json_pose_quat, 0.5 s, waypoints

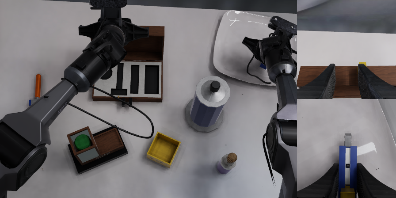R 560 -340 48, 42 -23 -88, -47 -88 0, 20. L 537 87 192, 74 4 -67, 5 -100 0, 28. Camera 8 -37 985, 38 3 -92, 8 -100 0
{"right": {"position": [0.560, -0.340, 0.048], "rotation": [0.062, 0.940, -0.237, 0.239], "gripper": 0.020}, "left": {"position": [0.537, 0.087, 0.192], "rotation": [0.011, -0.914, -0.025, -0.405], "gripper": 0.028}}

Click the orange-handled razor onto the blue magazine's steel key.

{"right": {"position": [0.494, -0.192, 0.172], "rotation": [-0.036, 0.959, -0.166, 0.225], "gripper": 0.000}, "left": {"position": [0.444, 0.236, 0.106], "rotation": [0.014, -0.962, -0.060, -0.266], "gripper": 0.026}}
